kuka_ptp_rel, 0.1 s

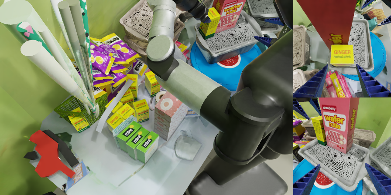R joints 64 -46 -12 -136 6 -15 -47, 244 -321 191, 92 26 -28, 28 -96 4, 103. L joints -85 20 -45 -55 98 77 147, 416 -150 246, -18 -67 -72, -97 25 0, 65. Camera -19 517 1014, 35 -29 -89, -64 -77 0

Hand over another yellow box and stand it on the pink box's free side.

L: PTP_REL {A1 -0.03, A2 3.08, A3 0.46, A4 -1.51, A5 -0.39, A6 0.08, A7 -2.46}
L: GRIP(65.8)
